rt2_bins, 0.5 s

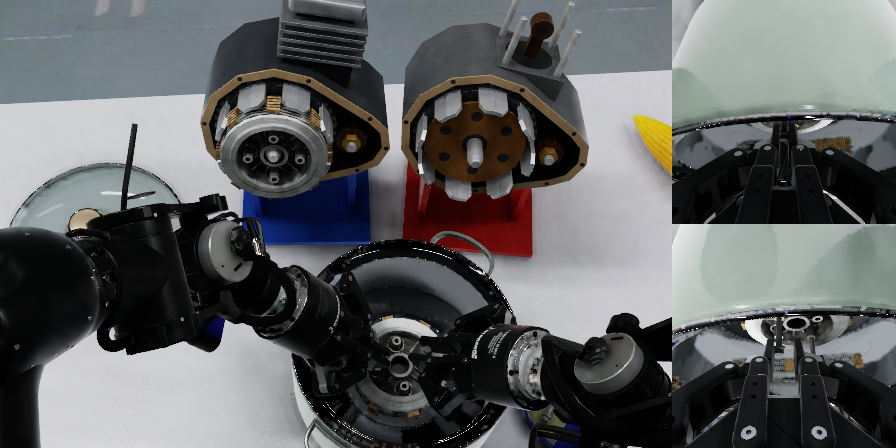R 362 -23 98, 33 51 -79, -83 56 1, 20. L 357 30 99, -5 -60 -80, 100 -10 1, 10. Camera 96 67 902, 46 1 -89, 3 -100 0

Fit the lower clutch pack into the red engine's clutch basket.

0 129 129 126 128 128 179 206 128 128 128 128 128 128 255
